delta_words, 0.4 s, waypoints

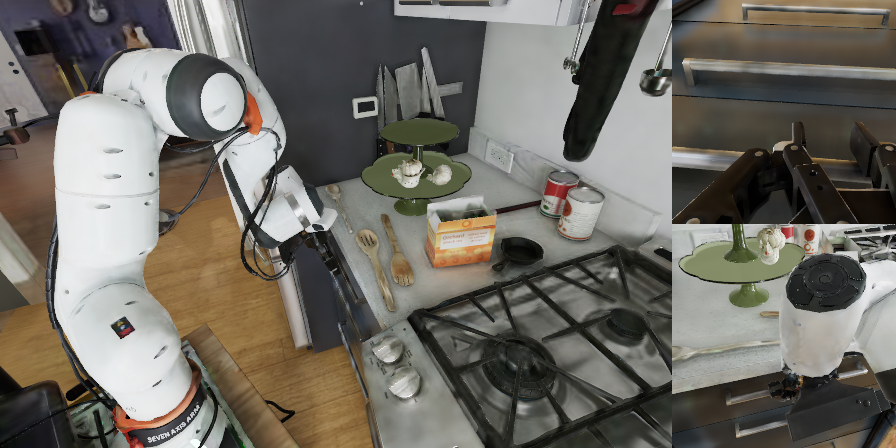R -78 683 775, 30 95 0, -29 9 95, 38. Camera 584, -6 56 83, 99 11 0

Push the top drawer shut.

R left 43 up 33 near 14 tipaway 0 open 50
